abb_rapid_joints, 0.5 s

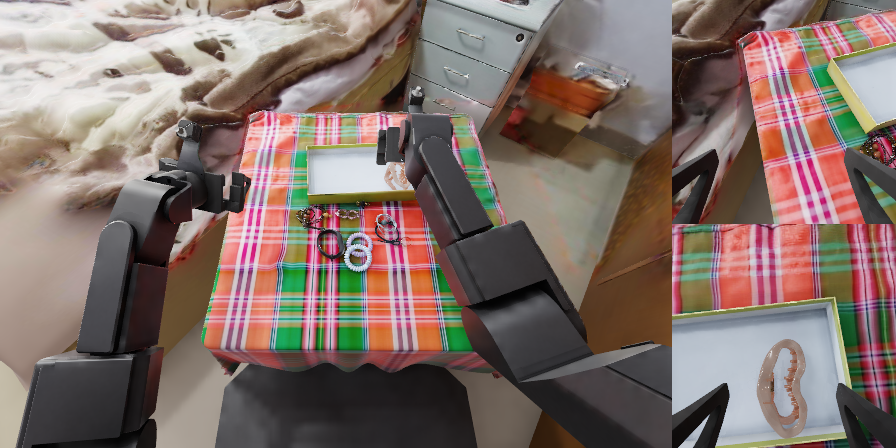R joints -29 0 20 -73 -6 -22 69, 673 -123 83, 52 -2 -85, -5 -100 -1, 83. L joints 5 -14 2 101 18 -13 -54, 576 240 125, 77 -19 -61, -24 -97 0, 99. Torso joints 160. Base. Camera 217 25 568, 50 0 -86, 0 -100 0
T_ROB_R: MoveAbsJ [-28.8,0.1,19.9,-72.5,-6.1,-21.9,68.9], vmax, fine, tool0;
T_ROB_R: g_MoveTo 83.2;
T_ROB_L: MoveAbsJ [5.0,-14.1,2.3,100.9,18.1,-13.0,-54.5], vmax, fine, tool0;
T_ROB_L: g_MoveTo 99.5;
Set_torso [160.0];
Set_base [0.0,0.0,0.0];

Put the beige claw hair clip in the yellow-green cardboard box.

T_ROB_R: MoveAbsJ [-27.9,0.1,19.9,-69.2,-6.7,-21.6,64.2], vmax, fine, tool0;
T_ROB_R: g_MoveTo 83.9;
T_ROB_L: g_MoveTo 99.4;
Set_base [-0.3,-0.2,0.0];
